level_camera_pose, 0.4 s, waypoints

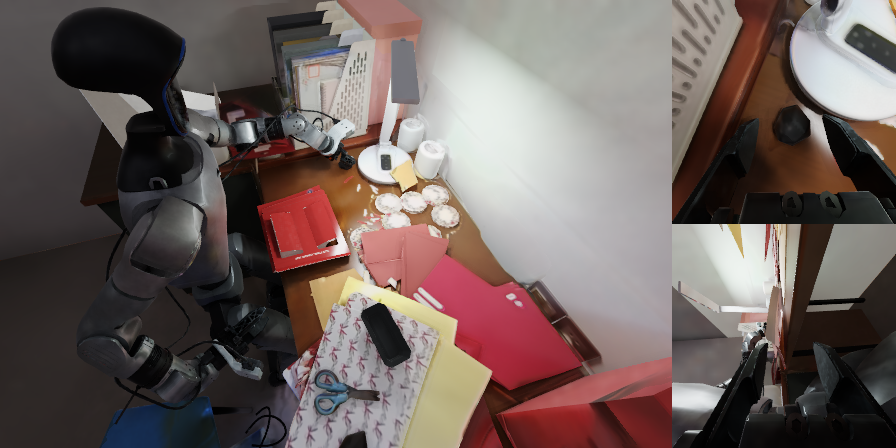R -164 640 224, 67 8 74, -9 100 -3, 47. L 28 615 727, 53 75 40, 60 0 -80, 66. Camera 647, 0 80 60, 100 0 0
R459660306567508574491600497047 L507654432553575540560500420066

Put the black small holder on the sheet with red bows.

R459660306567508574491600497046 L507659431553575540559501420066
